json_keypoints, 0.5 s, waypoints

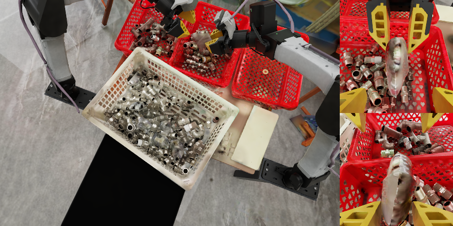R 338 0 157, -2 86 -51, 100 -2 -7, 27. L 340 84 192, -4 -84 -55, -99 -2 11, 59. Camera -127 -21 769, 26 9 -96, 36 -93 1
{"right": {"points": [340.5, -103.4, 218.1, 314.4, 0.4, 158.9, 361.2, -0.3, 155.7]}, "left": {"points": [345.1, 184.5, 257.9, 301.0, 83.1, 196.5, 379.9, 85.0, 188.1]}}

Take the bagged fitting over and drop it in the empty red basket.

{"right": {"points": [359.0, -166.5, 245.6, 359.9, -79.1, 162.8, 379.5, -82.8, 161.6]}, "left": {"points": [360.5, 232.5, 285.5, 319.8, 162.3, 188.5, 399.6, 161.4, 188.6]}}
